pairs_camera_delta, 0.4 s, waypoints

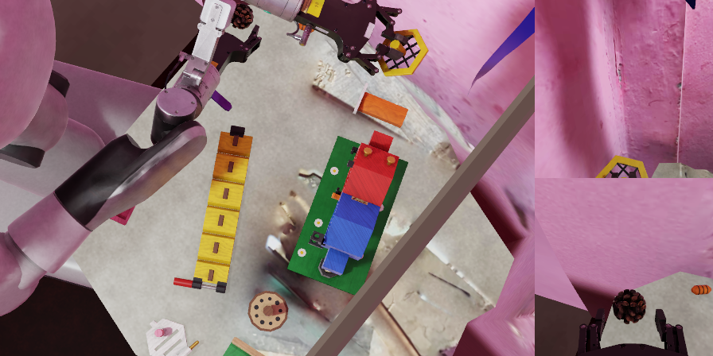R -55 -253 1374, 33 -67 66, 92 39 -6, 61. L 165 -172 1072, 91 39 15, -37 92 -14, 13. Camera 1343, 0 -18 -98

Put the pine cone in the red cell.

R: position x=+5 y=-13 z=+12 rotation rx=+0.0 ry=+0.2 rz=-0.1 grip=-1 | L: position x=+0 y=+0 z=+0 rotation rx=-0.1 ry=-0.1 rz=+0.0 grip=-13
